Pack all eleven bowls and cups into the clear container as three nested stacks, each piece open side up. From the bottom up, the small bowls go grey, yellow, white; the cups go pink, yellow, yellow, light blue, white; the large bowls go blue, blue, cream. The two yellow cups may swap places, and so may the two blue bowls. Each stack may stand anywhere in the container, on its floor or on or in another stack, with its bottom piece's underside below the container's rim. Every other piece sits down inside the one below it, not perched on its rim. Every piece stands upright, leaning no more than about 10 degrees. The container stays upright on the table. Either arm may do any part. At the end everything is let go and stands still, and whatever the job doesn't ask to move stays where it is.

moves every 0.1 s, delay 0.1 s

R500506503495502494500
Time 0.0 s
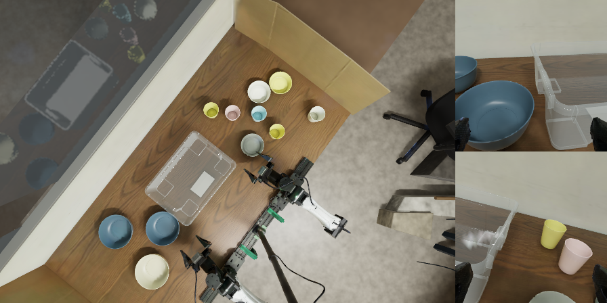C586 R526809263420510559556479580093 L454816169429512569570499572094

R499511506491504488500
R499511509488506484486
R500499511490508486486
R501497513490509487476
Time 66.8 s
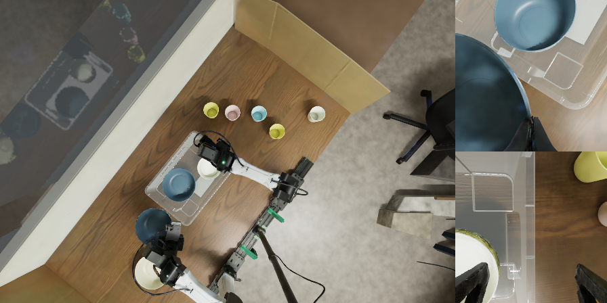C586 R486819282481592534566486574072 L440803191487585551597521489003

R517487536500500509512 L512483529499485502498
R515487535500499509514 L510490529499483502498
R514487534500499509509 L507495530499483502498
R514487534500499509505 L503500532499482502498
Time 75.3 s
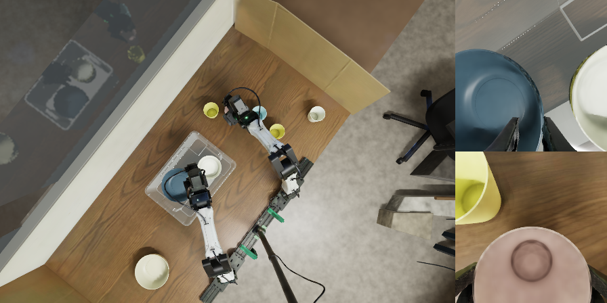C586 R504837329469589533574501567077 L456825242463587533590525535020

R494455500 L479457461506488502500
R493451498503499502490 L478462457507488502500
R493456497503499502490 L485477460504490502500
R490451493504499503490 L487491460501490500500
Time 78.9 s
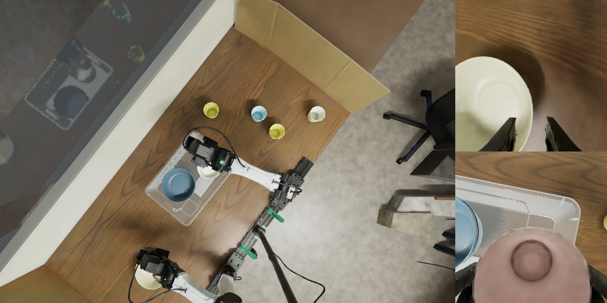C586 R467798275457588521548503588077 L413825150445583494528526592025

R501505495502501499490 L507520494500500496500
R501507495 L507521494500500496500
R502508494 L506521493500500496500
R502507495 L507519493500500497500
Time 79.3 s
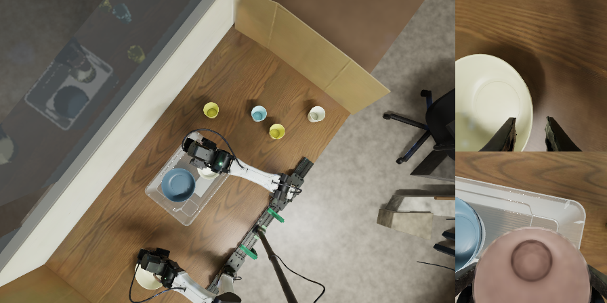C586 R466799273457588521547502588077 L412828150445583493528526593025

R503506496 L507516494500501497500
R504505498 L508514495501501496500
R505504498 L507512496501501496500
R505503498 L507512497501501497500
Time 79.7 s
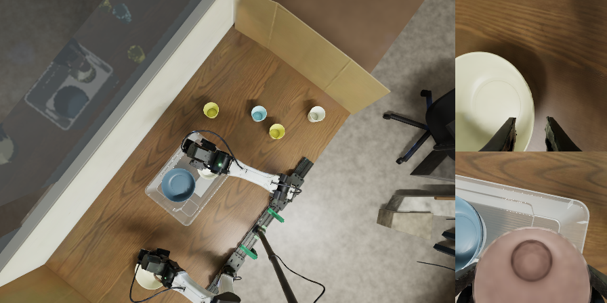C586 R466799273457588521547502588077 L412829149445583493527526593025

R504503498 L507511497500501497500
R504500499 L508511497500501497500
R503497500 L507509497500501497500
R502495500 L504505498
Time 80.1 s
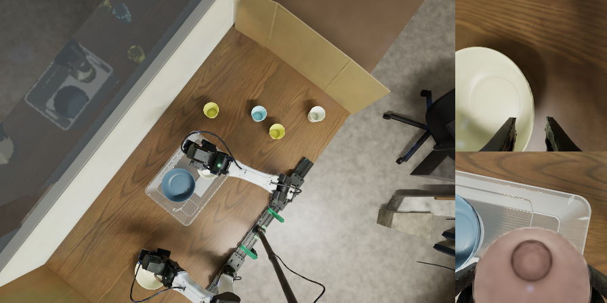C586 R467802272459589522548501588077 L414832148447584493528525593025

R501494500
R501493499
R501494499
R501496499
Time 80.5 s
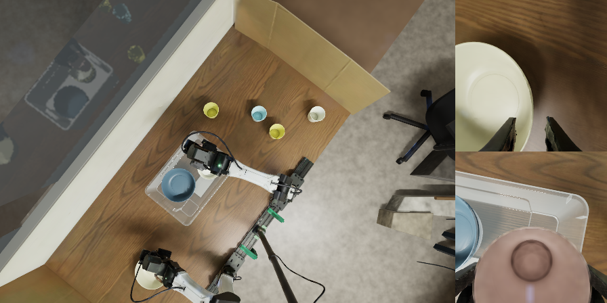C586 R467800272459588523549501587077 L414832148448585494529525593025

hold
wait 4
R490505499
R481508498
R473515498 L498502498
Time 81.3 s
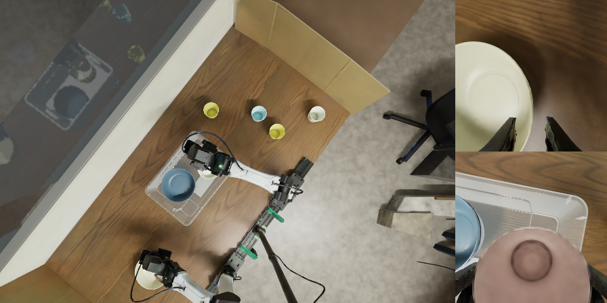C586 R466800271458588522548501588077 L414832148448585494529525593025

R468522501 L497505496
R474532502 L496510495
R480537502 L496514495
R487542502 L498518496
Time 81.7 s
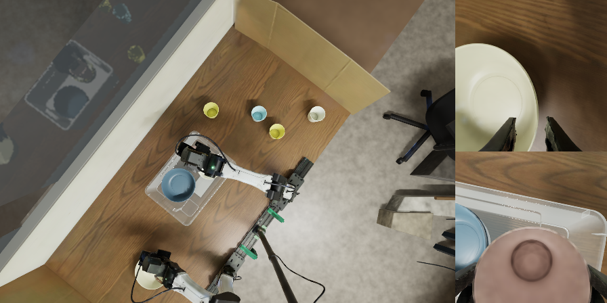C586 R457805271454586523548502588077 L413833146445584494527525593025

R494552501498500495490 L500521497
R497558501498500494490 L501522499
R498559501498500494490 L501521500
R500559500498500494490 L501520500
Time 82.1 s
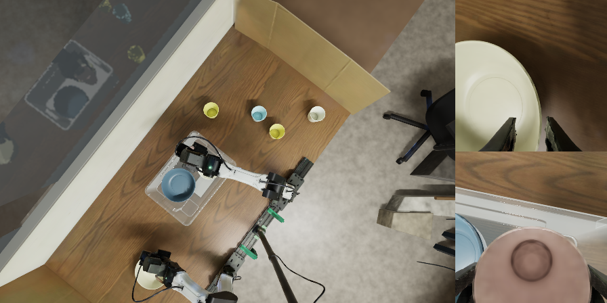C586 R455816271454585523548502588077 L412839146446584494528525593025

R501557499498500494490 L502518500
R502545499498500494490 L502513500
R502541499498500494490 L501511500
R501538500499500496490 L500509500
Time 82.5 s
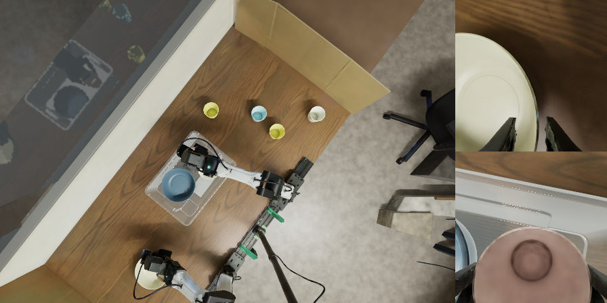C586 R455826271455586523548502588077 L412842145446584494528525593025

R501538500499500496490 L501510500
R504536499498500494490 L502509500
R502533499498500494490 L501509501
R501530500498500495490 L500509501
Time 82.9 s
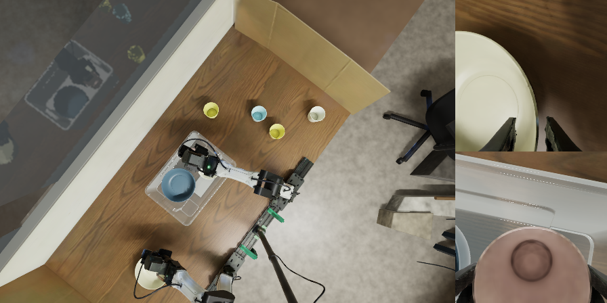C586 R455832271455586523548502588077 L412843145446584494528525593025

R500529500499500495490 L500509501
R502527500498500495490 L501508501
R500524500499500495490 L500507501
R498522501499500496490 L499506501
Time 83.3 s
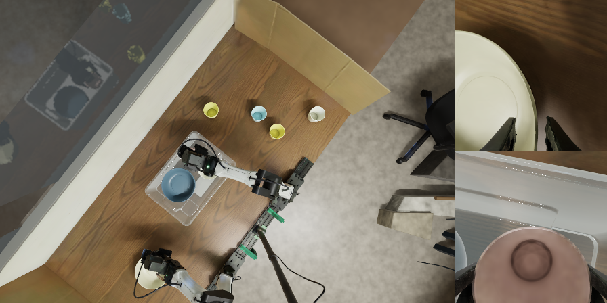C586 R454834271455586523548502588077 L412844145446584494528525593025

R495521502499500496490 L499506502
R493518503499500496490 L498505502
R493514503499500497490 L497504502
R493509503 L497503502
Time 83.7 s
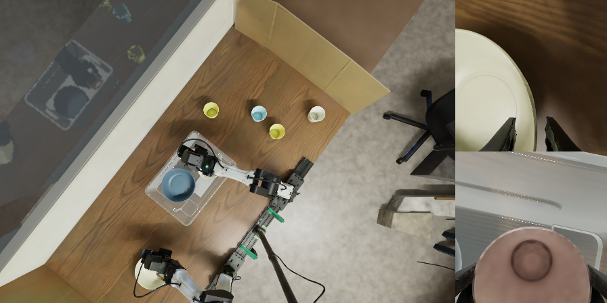C586 R454837271457588522548501588077 L412845145447585493528525593025

R493507503 L497502502
R494507503 L497502502
R494508503 L497502502
R495509502 L497501502
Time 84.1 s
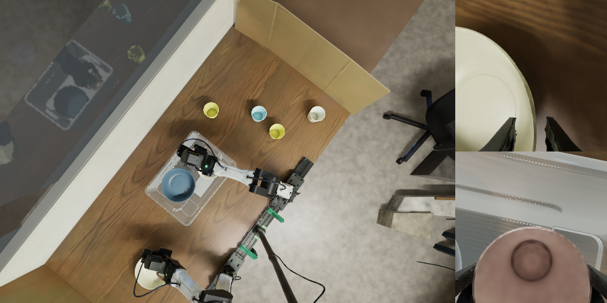C586 R453837271457587522548501588077 L412846145448585493528525593025

R497508502 L496499502
R499505501 L496497502
R499501501 L496496502
L496496502
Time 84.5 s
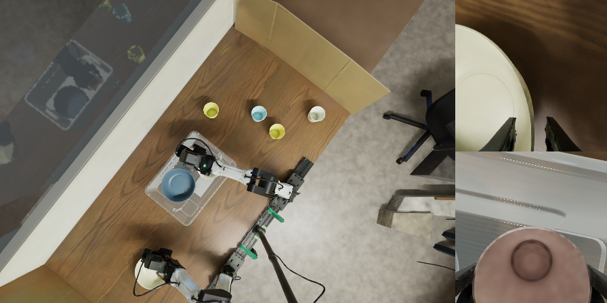C586 R452839272458588522548501588077 L412846145448585493529525593025

L496496502
L498498501
hold
hold
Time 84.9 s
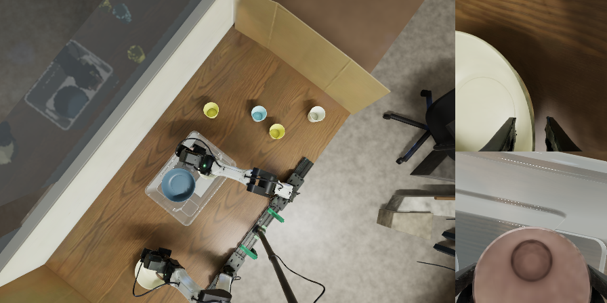C586 R452839272458588522548501588077 L412845146447585493529525593025

hold
R500501500500500500514 L500500500500500500475
R500501500500500500514 L500500500500500500475
R500501500500500500509 L500500500500500500493
hold
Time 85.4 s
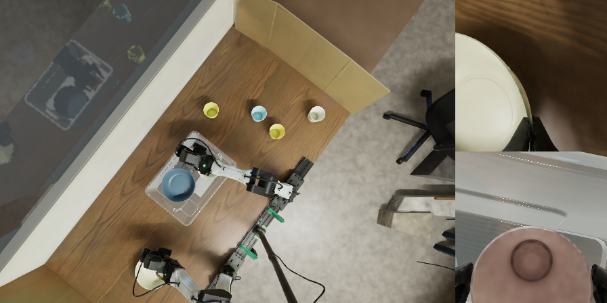C586 R452839272458588522548501588090 L412845146448585494529524593004

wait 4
R494490502 L495485502
R488481504 L489470504
R487467505 L489449508501501502497
R491459505 L492435511501502504497
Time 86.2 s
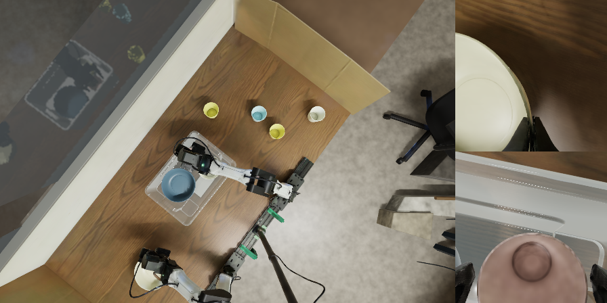C586 R450834272459589521548501588090 L410840147451587493530524592004

R499456510501501502500 L501429517502503505497
R503454516 L505425526502505506497
R507462520501502502500 L509437532502507506497
R509466526501503503500 L511450532502506506497
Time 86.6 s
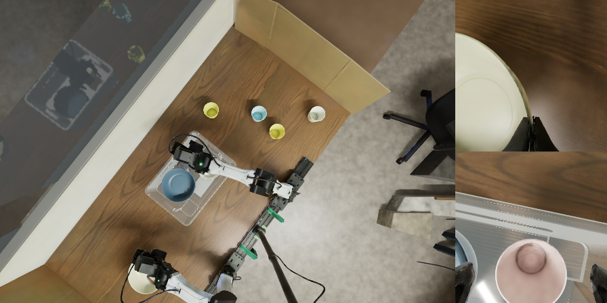C586 R450822275460589522549500587090 L412819153450587497536524590004

R511472525501502503500 L513461528502505504497
R515476523501501503500 L517466528501505504497
R518476523501501504500 L519467529501505505497
R515477516501500504500 L515474520501503505497
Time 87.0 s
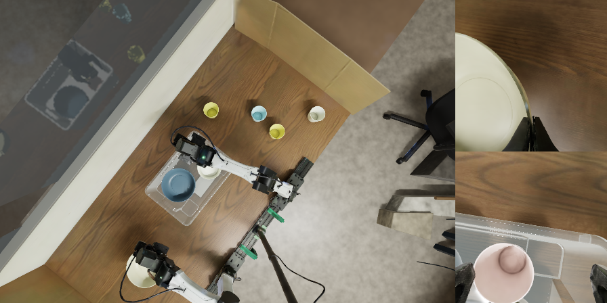C586 R454819283461589525553500585090 L417811164451587502544523587004

R516476516501500504500 L515476521501503505497
R518477517501500503500 L517478523501504504497
R520481522501501503500 L522479532501506504497
R522482526501501503500 L523481534501506504497
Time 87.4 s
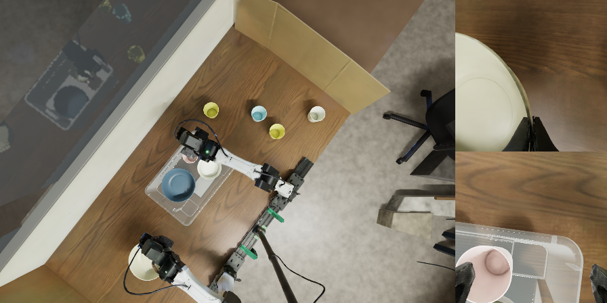C586 R458816291460588527555499583090 L423806175450586508552523582004

R522483526501501504500 L522485533501506503497
R521484524501501504500 L520489533500506503497
R520485524501500504500 L519493533500506502497
R519487524501500503500 L518497534499506502497
